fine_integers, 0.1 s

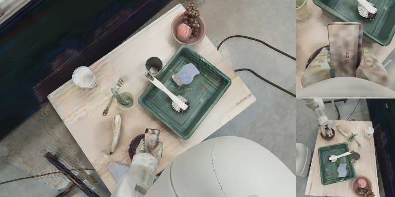R 444 100 136, 24 -48 -84, -73 -66 17, 53. Camera 535 35 888, 8 -5 -100, -63 -78 -1
44388,10030,13550,24960,-10452,5950,5251

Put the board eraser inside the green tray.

44525,9166,14320,24824,-11110,5806,1198
